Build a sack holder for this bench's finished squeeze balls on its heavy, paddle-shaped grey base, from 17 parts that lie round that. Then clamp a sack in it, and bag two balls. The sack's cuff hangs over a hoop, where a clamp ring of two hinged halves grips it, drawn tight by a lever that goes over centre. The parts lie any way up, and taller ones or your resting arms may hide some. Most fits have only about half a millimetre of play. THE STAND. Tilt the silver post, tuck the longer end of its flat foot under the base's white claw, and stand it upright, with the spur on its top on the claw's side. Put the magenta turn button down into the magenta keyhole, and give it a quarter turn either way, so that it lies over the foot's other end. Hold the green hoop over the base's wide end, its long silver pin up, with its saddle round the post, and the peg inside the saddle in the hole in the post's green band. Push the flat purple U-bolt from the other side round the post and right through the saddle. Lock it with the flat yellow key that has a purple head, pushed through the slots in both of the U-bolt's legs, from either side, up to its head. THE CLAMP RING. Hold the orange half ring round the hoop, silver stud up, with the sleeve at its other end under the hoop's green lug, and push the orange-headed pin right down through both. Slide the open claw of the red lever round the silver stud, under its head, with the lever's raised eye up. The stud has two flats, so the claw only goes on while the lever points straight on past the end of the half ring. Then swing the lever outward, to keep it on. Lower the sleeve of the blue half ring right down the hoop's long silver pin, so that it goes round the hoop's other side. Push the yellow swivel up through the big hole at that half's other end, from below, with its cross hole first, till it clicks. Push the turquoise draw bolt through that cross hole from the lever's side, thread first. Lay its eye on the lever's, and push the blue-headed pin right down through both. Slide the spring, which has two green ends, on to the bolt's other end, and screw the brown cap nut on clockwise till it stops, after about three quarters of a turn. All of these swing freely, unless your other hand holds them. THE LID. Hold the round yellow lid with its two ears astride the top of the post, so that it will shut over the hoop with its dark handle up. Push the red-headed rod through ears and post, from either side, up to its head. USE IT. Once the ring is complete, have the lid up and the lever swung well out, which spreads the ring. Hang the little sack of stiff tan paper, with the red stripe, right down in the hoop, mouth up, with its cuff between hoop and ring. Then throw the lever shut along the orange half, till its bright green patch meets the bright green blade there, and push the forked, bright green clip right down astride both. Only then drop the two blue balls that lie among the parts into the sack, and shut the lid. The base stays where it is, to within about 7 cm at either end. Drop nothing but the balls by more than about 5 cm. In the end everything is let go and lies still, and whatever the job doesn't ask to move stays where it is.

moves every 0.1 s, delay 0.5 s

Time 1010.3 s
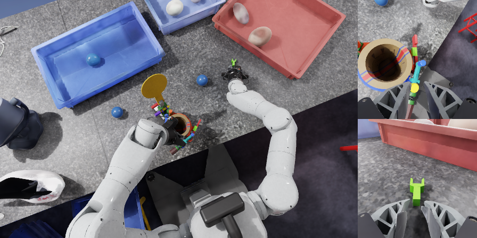C576 R577815406509549587599501488023e598730299 L500749291545587517579470447017e448655213

R501502502500501500478
R500501501500501500478
R499501500500500500492
R500501500500500500492
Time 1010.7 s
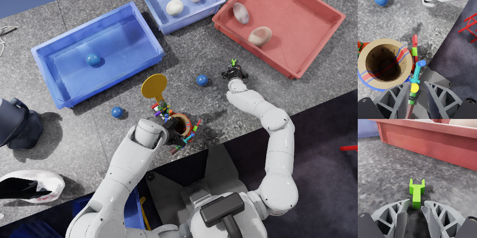C576 R577816408509549587599501488023e597731299 L500749291545587517579470447017e448655213

R501501500500500500492
hold
hold
hold
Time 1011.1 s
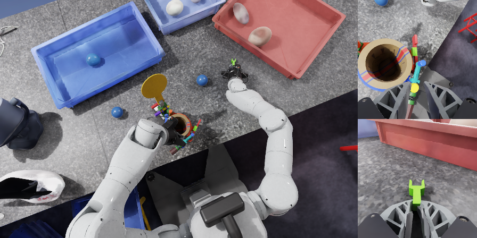C576 R577817409510549587599501488010e596732299 L500749291545587517579470447017e448655213

hold
R500481498499498497492
R499461496498495495492
R495460497498491492492
R494472496497489489492
R494482493496488487492
R495481494496487487492
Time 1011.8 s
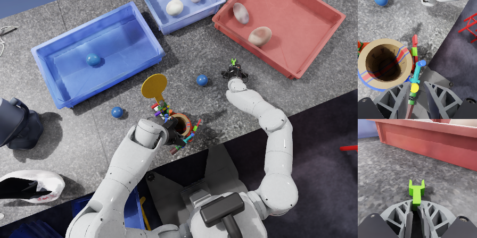C576 R577816408510550586599500488010e597730299 L500749291545587517579470447017e448655213

R495481494496487487492
R495480494496488487492
R494481494496488487492
R494481494496487487492
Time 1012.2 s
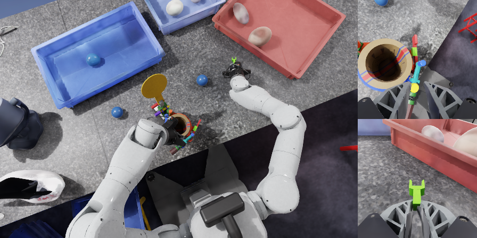C576 R576805404506554584598483504010e604719299 L500749291545587517579470447017e448655213

R495481493496487487492
R495480494496488488492
R494480494497487488492
R494480494497487487492
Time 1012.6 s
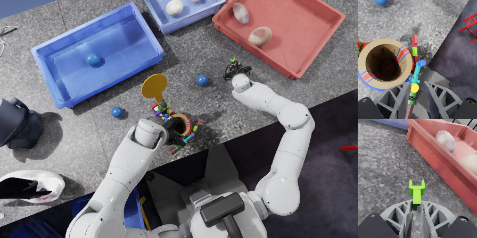C576 R574799401502560580590465524010e608711298 L500749291545587517579470447017e448655213

R495482493496487488492
R493480494497486488492
R494480495497486488492
R493481494497486488492
